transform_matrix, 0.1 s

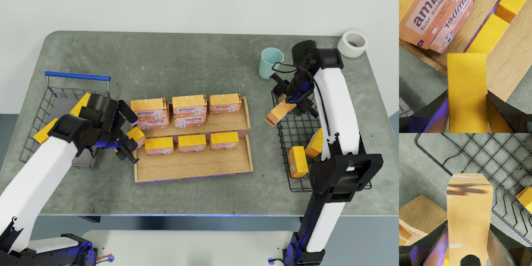R 416 -274 181, 10 4 -99, -73 -68 -10, 33. L 300 184 174, 32 -21 -93, -73 -67 -10, 34. Camera -10 1 883, 43 -2 -90, 0 -100 3
right matrix: 0.675 -0.731 0.099 0.416 -0.737 -0.675 0.043 -0.274 0.036 -0.102 -0.994 0.181; gripper: 0.033
left matrix: 0.601 -0.734 0.317 0.300 -0.711 -0.672 -0.207 0.184 0.365 -0.101 -0.925 0.174; gripper: 0.034

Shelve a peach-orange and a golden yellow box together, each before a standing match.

right matrix: 0.594 -0.795 0.119 0.412 -0.803 -0.594 0.042 -0.250 0.038 -0.121 -0.992 0.182; gripper: 0.019
left matrix: 0.529 -0.785 0.322 0.291 -0.766 -0.605 -0.217 0.158 0.365 -0.132 -0.921 0.169; gripper: 0.019
